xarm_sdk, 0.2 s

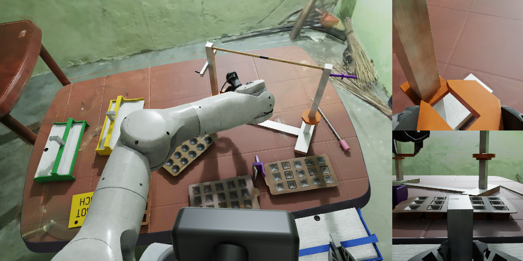R 162 -246 42, 97 24 -3, 24 -97 0, 14. L 629 45 113, 68 33 -65, 44 -90 0, 54. Camera -4 -11 851, 54 17 -82, 9 -99 -14
right.set_servo_cartesian([161.7, -245.6, 42.0, 174.7, -88.2, 19.3])
right.set_gripper_position(143)
left.set_servo_cartesian([629.1, 45.0, 112.8, -179.6, -49.2, 25.6])
left.set_gripper_position(555)

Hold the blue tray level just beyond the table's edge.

right.set_servo_cartesian([161.4, -245.6, 42.0, 175.1, -88.2, 18.9])
right.set_gripper_position(4)
left.set_servo_cartesian([630.7, 50.3, 112.0, -179.6, -49.1, 25.6])
left.set_gripper_position(137)
